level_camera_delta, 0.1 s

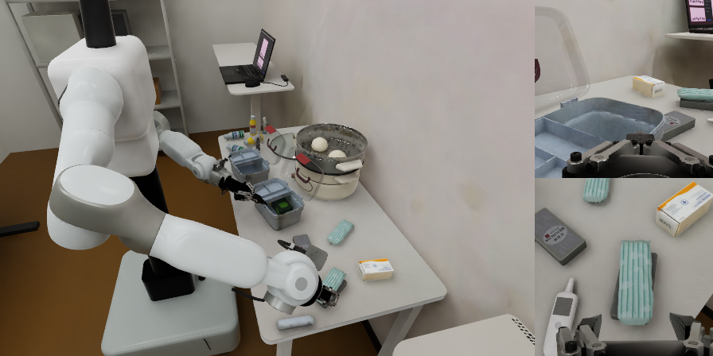R 141 718 455, 31 84 45, 83 0 -56, 72. L -9 725 822, 86 21 -47, -48 0 -88, 0. Camera 822, 0 59 80, 100 0 0

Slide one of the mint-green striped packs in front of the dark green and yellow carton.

R502501489500503501501 L500500500500500500501
